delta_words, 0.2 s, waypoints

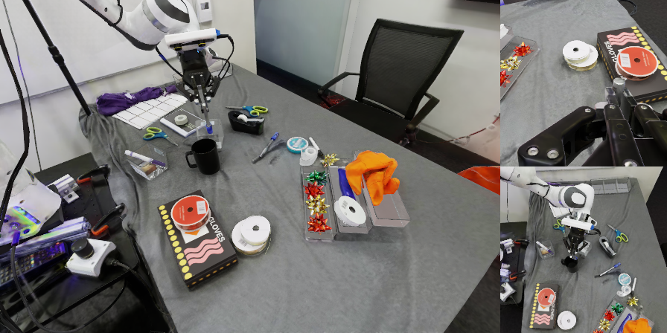R -150 351 637, 23 56 -80, -97 3 -25, 10. Camera 607, -4 68 73, 100 6 0

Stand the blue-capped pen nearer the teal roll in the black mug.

R left 30 up 1 near 1 tipnear 8 ccw 6 close 10
